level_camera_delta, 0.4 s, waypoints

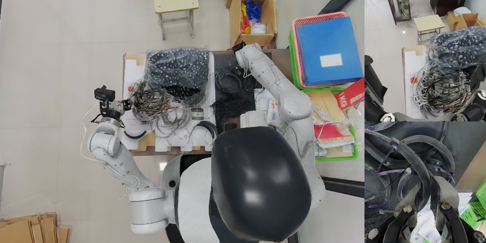R 369 1149 482, 31 94 15, 88 -34 34, 10. L -254 900 287, 15 26 95, 99 -2 -15, 120. Camera 1227, 0 99 16, 100 0 0

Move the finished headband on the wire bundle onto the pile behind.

R500504502500501500490
